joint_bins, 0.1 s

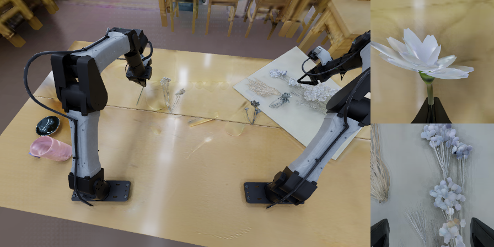R joints -34 145 140 -74 -27 -69, 482 -542 100, 40 28 -87, 61 -79 3, 72. L joints -12 136 120 -70 -1 -6, 469 210 61, 7 -1 -100, -11 -99 0, 3. Camera -32 2 617, 46 1 -89, 1 -100 -1

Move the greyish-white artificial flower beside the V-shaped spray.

128 128 128 128 128 128 188 129 132 131 128 128 128 0
